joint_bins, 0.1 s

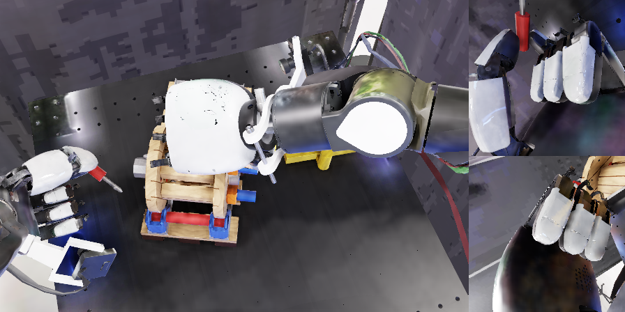R joints -9 -76 66 -160 20 59, 483 -5 131, 1 0 -100, -38 -93 0, 11, tips 33 88 69, 33 51 73, 25 75 6, 39 75 -6, 52 74 -22. L joints 26 -62 74 20 39 -82, 539 156 92, 68 -71 -16, 19 39 -90, 11, tips 23 -86 66, 22 -48 68, 23 -72 9, 39 -70 -3, 56 -67 -12. Camera 171 74 698, 47 -14 -87, -29 -96 0

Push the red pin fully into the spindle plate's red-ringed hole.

128 128 128 128 128 128 0 128 128 128 128 128 128 128 128 128 128 128 128 128 128 128 129 129 126 123 130 118 0 128 128 128 128 128 128 128 128 128 128 128 128 128 128 128
